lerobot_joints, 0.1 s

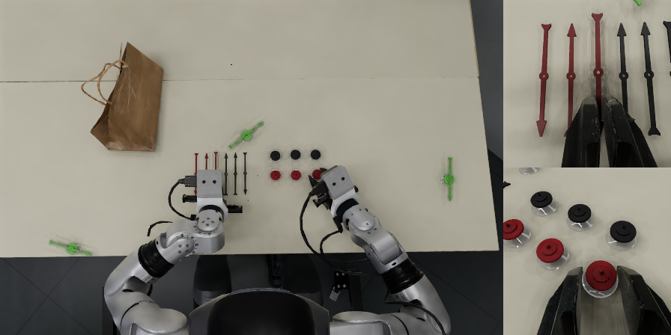R joints -6 -52 20 -22 49 30 -1, 281 -139 12, 71 41 -58, 49 -87 -1, 24. L joints -26 35 -37 -29 -91 38 79, 264 85 14, 64 0 -77, -1 -100 0, 3. Camera 149 7 860, 18 0 -98, -2 -100 0
{"right_j1.pos": -6.3, "right_j2.pos": -52.0, "right_j3.pos": 20.3, "right_j4.pos": -21.7, "right_j5.pos": 49.3, "right_j6.pos": 30.0, "right_j7.pos": -1.0, "right_grip.pos": 30, "left_j1.pos": -26.3, "left_j2.pos": 35.5, "left_j3.pos": -37.3, "left_j4.pos": -29.4, "left_j5.pos": -90.7, "left_j6.pos": 38.2, "left_j7.pos": 79.4, "left_grip.pos": 4}

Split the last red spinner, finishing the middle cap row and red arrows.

{"right_j1.pos": -6.3, "right_j2.pos": -52.2, "right_j3.pos": 20.3, "right_j4.pos": -21.3, "right_j5.pos": 49.3, "right_j6.pos": 29.9, "right_j7.pos": -0.5, "right_grip.pos": 0, "left_j1.pos": -26.3, "left_j2.pos": 35.5, "left_j3.pos": -37.4, "left_j4.pos": -29.4, "left_j5.pos": -90.7, "left_j6.pos": 38.2, "left_j7.pos": 79.3, "left_grip.pos": 0}
